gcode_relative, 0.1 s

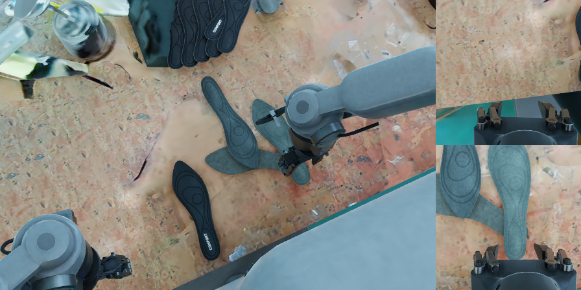R 227 -232 40, -16 0 -99, 0 -100 0, 64. L 176 225 182, -15 1 -99, -14 -99 1, 65. Camera 122 25 1130, 21 -10 -97, -42 -91 0

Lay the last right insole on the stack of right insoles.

T1 G91 G1 X0.3 Y0.1 Z-3.3 A-0.2 B0.1 C0.0 S65.5
T2 G91 G1 X0.0 Y0.0 Z0.0 A0.0 B0.0 C0.0 S65.9
